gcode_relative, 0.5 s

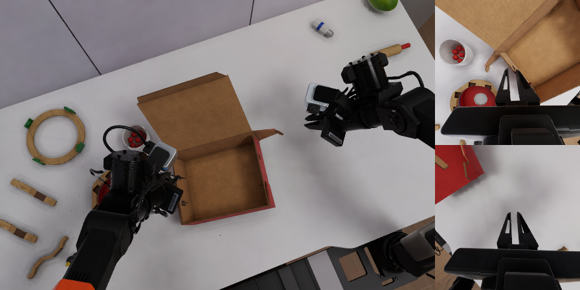R 334 -227 83, 32 44 -84, 77 -63 -4, 12. L 328 95 77, 30 -45 -84, -76 -65 7, 14. Camera 171 51 843, 24 -9 -97, -36 -93 0

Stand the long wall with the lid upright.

T1 G91 G1 X0.1 Y-0.1 Z-0.3 A0.0 B0.0 C0.0 S13.4
T2 G91 G1 X-0.2 Y0.6 Z-2.2 A0.0 B0.0 C0.0 S13.9
